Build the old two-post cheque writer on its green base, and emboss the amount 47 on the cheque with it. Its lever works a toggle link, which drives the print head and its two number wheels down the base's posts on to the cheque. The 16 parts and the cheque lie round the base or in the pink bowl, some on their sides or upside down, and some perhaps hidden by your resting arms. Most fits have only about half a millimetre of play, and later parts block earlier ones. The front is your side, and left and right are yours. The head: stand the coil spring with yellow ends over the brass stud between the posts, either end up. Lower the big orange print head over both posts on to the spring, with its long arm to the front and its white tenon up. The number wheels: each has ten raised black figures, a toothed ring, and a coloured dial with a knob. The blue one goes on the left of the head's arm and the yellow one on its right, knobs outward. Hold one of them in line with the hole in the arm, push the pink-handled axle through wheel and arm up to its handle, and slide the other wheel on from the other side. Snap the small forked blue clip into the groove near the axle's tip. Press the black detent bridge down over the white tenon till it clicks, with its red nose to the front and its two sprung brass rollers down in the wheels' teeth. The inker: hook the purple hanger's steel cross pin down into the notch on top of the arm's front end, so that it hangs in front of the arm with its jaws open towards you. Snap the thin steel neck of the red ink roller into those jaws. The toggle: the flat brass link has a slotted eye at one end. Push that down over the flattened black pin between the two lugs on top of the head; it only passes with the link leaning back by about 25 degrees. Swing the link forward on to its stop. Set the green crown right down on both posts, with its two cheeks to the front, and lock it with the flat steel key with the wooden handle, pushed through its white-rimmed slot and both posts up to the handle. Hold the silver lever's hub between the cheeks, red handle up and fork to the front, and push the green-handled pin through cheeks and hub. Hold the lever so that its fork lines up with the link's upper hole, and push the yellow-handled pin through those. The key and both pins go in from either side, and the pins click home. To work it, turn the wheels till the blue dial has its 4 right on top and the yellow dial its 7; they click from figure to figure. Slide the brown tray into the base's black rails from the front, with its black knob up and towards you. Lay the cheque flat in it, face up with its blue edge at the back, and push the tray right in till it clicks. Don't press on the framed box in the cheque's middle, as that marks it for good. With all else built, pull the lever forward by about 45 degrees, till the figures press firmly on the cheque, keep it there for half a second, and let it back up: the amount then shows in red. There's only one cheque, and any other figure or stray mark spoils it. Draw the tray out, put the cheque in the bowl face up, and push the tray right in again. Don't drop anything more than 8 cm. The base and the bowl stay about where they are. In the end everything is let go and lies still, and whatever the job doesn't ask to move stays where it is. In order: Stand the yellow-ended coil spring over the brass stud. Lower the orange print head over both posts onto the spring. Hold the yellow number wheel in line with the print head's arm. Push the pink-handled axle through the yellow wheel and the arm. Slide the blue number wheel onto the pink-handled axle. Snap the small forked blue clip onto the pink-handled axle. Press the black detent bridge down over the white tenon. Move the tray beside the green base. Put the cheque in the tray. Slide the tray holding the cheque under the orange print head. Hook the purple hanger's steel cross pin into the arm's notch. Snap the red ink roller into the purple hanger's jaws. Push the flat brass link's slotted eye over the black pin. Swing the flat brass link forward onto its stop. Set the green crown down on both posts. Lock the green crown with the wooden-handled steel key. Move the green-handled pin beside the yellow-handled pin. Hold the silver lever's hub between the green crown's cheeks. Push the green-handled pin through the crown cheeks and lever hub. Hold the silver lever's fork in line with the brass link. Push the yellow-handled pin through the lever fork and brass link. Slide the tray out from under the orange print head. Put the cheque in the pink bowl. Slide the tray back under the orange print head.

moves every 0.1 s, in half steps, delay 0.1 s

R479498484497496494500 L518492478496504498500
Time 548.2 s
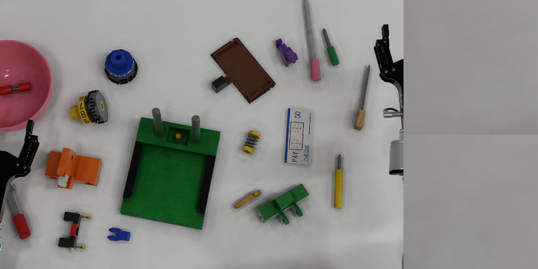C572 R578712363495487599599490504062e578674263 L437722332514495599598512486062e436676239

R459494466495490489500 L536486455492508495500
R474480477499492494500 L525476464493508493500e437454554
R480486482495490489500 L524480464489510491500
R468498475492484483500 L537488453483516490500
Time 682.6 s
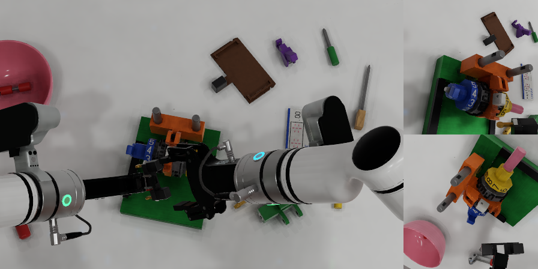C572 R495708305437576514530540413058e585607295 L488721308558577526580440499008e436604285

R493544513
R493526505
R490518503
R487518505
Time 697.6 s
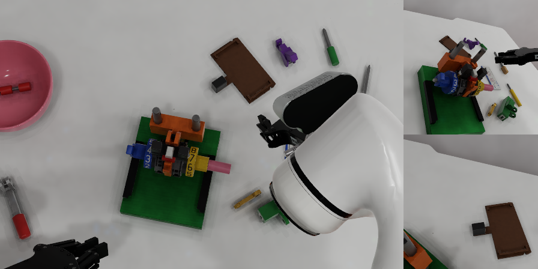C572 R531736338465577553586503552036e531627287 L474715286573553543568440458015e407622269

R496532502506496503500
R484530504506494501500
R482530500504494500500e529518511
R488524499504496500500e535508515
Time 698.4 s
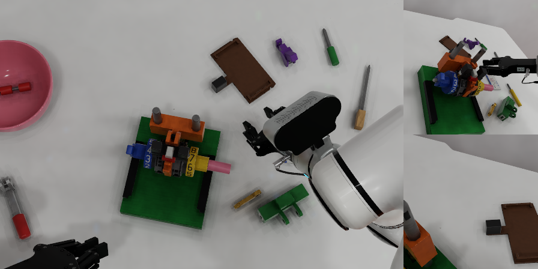C572 R526746339459572556581501559035e541638290 L474715286573553543568440458015e407622269

R497512506504498500500
R498512504
R498508500
R500504498e512498505
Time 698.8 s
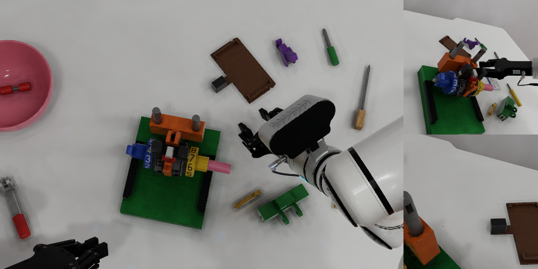C572 R525748339458571556580500560035e544640291 L474715286573553543568440458015e407622269

Re511496507
R506500503
R506500503
hold
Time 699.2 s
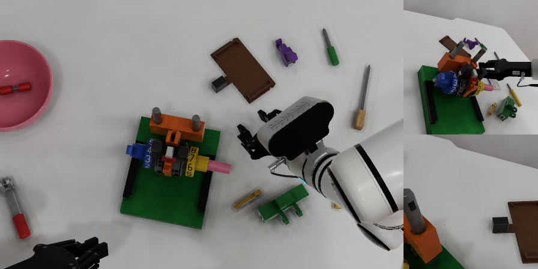C572 R525749339458571556580500560035e545639291 L474715286573553543568440458015e407622269

hold
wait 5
R482500524
R463500549
R466496537
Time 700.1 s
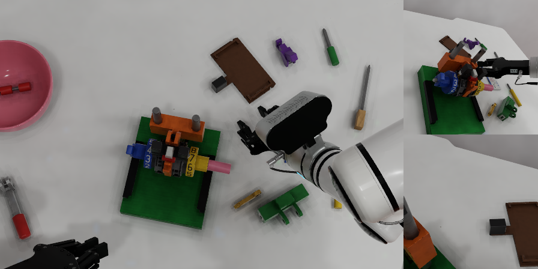C572 R523749343459571556581500559035e545639291 L474715286573553543568440458015e407622269

R471500529
R471506531e514500505
R469502535e518502506
R490502521
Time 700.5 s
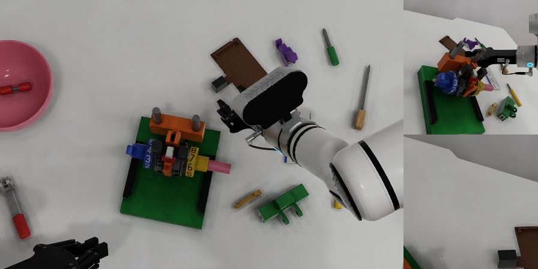C572 R516749350458571556580500560035e545639292 L474715286573553543568440458015e407622269

R491506515
R487512513
R485512511
R489514505e516514500
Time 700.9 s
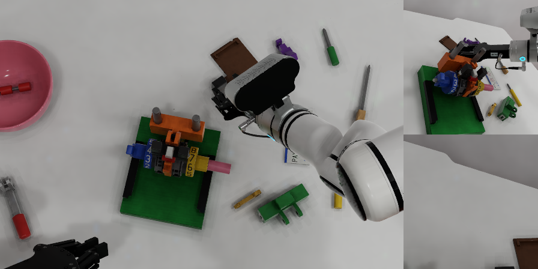C572 R514750355458571557580500560035e547641292 L474715286573553543568440458015e407622269

R489512505e518512500
R499506506
R497506506
R493510507
